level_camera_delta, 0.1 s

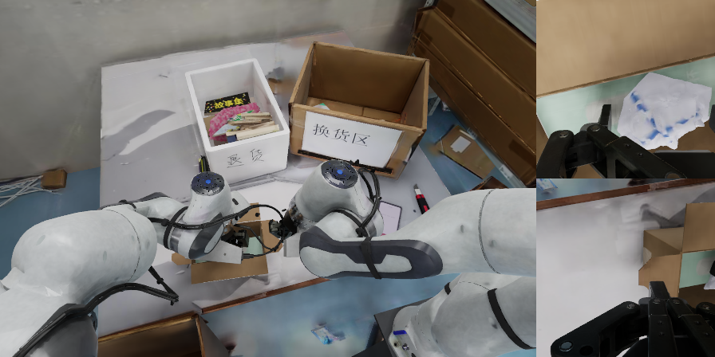R 44 839 361, -25 97 4, -96 -24 -10, 0. L -130 924 369, -1 100 -1, -100 -1 10, 88. Camera 1032, 0 84 55, 100 0 0

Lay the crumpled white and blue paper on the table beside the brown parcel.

R500500500500500500499 L498503502502502499496
